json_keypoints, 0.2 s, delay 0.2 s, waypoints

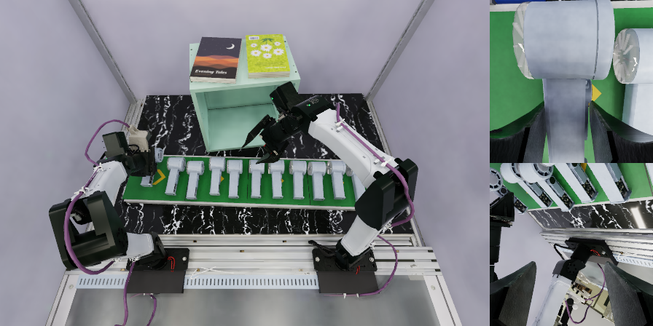R 285 -7 236, 12 55 -83, -54 -67 -52, 64. L 309 378 81, 61 -6 -79, -7 -100 3, 38. Camera -117 8 853, 51 1 -86, 1 -100 -1
{"right": {"points": [271.6, -73.0, 335.2, 308.1, 21.3, 258.0, 262.8, -34.9, 214.2]}, "left": {"points": [236.2, 386.0, 176.5, 306.9, 349.5, 82.1, 310.9, 407.3, 80.5]}}

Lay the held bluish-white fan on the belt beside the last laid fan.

{"right": {"points": [273.5, -72.3, 335.2, 309.1, 22.4, 258.0, 263.9, -34.2, 214.1]}, "left": {"points": [229.6, 384.0, 167.1, 299.4, 371.4, 69.8, 300.2, 391.4, 69.8]}}
